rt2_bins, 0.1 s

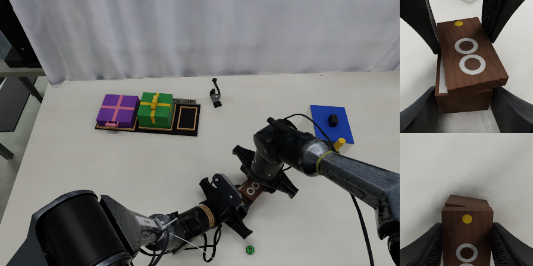R 343 -118 53, 7 -6 -100, -66 -75 0, 42. L 311 -77 21, 56 -67 -49, -77 -64 0, 42. Camera 75 18 655, 56 3 -83, 5 -100 0

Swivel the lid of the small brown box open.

0 127 126 128 129 128 155 175 128 128 128 128 128 128 173
